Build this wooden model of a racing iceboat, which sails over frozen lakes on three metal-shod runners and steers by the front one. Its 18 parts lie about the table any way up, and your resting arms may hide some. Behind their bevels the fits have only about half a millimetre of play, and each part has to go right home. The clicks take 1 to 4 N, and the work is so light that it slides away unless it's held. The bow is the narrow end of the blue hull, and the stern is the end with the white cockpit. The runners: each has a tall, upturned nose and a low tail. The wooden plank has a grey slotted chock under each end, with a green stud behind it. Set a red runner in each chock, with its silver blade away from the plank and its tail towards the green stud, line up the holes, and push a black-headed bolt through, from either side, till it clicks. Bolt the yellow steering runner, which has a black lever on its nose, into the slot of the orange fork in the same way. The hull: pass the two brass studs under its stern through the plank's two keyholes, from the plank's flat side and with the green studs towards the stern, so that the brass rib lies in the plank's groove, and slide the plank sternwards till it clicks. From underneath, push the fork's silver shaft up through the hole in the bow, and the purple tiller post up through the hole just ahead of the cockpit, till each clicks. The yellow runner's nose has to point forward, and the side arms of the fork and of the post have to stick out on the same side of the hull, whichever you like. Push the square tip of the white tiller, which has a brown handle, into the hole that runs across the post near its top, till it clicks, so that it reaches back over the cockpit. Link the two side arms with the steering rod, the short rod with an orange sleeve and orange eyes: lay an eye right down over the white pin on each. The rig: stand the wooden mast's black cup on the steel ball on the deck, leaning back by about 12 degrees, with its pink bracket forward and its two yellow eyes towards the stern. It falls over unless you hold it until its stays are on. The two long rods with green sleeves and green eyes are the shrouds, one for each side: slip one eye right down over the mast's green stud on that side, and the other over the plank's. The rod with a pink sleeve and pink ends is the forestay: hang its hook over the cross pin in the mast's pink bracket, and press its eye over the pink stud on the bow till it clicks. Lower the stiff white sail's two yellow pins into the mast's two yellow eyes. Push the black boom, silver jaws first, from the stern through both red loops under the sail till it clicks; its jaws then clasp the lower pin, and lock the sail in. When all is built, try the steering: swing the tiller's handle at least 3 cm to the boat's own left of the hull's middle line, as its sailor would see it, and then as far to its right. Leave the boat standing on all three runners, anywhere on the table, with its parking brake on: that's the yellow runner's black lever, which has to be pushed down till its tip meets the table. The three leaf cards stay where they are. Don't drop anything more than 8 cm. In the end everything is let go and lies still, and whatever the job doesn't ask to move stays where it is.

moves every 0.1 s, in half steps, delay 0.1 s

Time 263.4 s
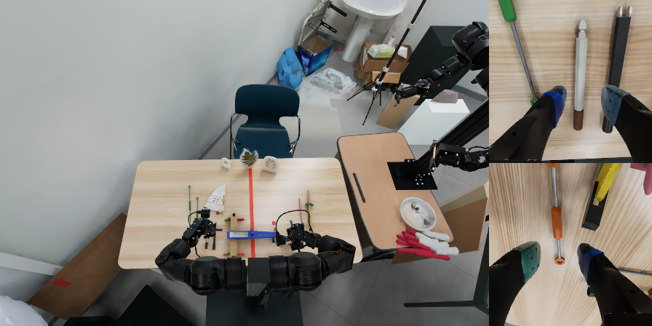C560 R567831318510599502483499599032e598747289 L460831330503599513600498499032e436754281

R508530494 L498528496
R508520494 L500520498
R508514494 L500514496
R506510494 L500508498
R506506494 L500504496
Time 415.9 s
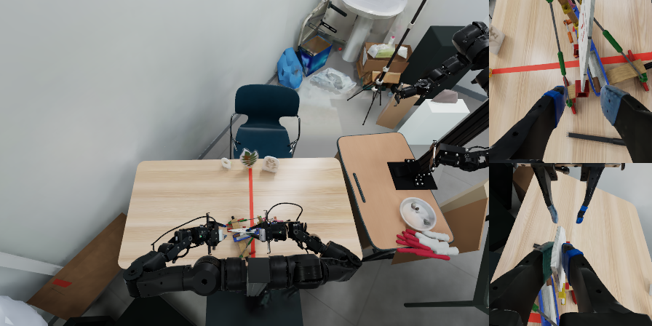C560 R505763314406534505492464593003e600747281 L489779320576558528508536407031e422722264

R494480498500498508498
R494480500502498508498
R494482500502500508498
R494482500500500508498
R494482500500500508498
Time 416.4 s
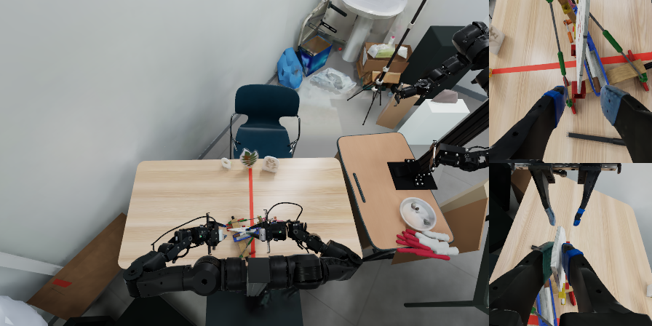C560 R505762314406533505492464593003e601746282 L489779320576558528508536407031e422722264

R494482500502498508498
R494482500500498508498
R494482500500500508498
R494482500500500508498
R494482500500500506498
R494482500502500506498
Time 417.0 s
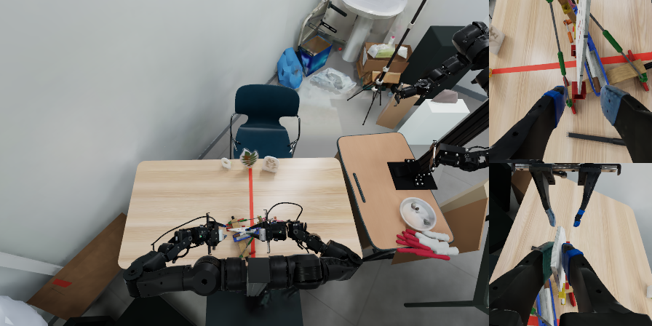C560 R505762313406533505492464593003e601746282 L489779320576558528508536407031e422722264

R494482500502500508498
R494482500500500508498
R494482500500498508498
R494482500502498508498
R494482500502500508498 L510508505
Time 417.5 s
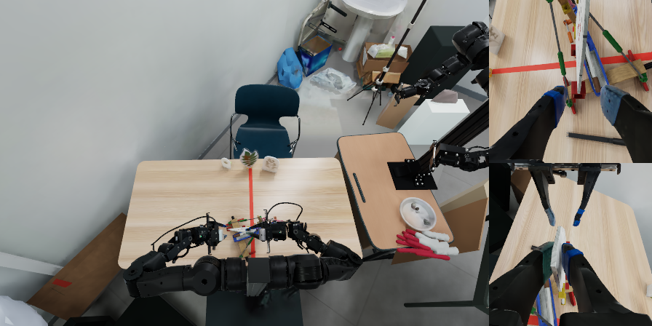C560 R505762313406533505492464593003e601746282 L489779320576558528508536407031e422721266

R494482500500500508498 L520514507502502498500
R494482500500500506498 L516516503
R494482502500500506498 L512516503
R494482500500500508498 L512514505
R494480500502498508498 L512512503500500498500e509478551
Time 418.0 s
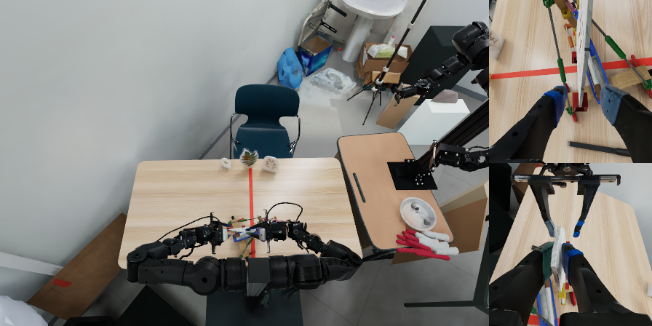C560 R505762313406533505492464593003e601746282 L493782321577557528507536407031e423716276

R494482500502498508498 L510510505e512480547
R494482502502500508498 L504510504
R494482500500500508498 L506506506
R494482500500500508498 L510508507
R494482500502500506498 L506504506e512486533
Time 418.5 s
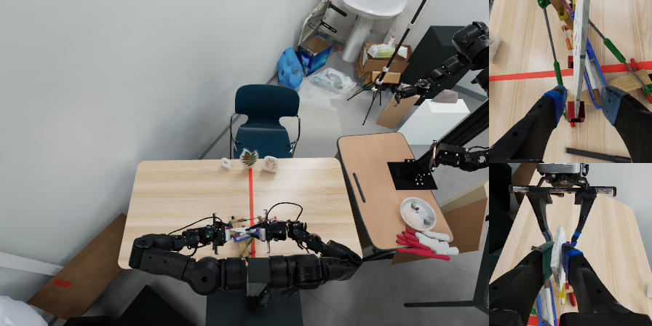C560 R505762313406533505492464593003e601746282 L496784321578556528508536407031e424713285

R494482502502500506498 Le509486522
R494482502500500508498
R494482500500500508498 L498498504502500500469
R494482500500500508498 L498498504502500498469
R494482500500500508498 L500498504502500500483
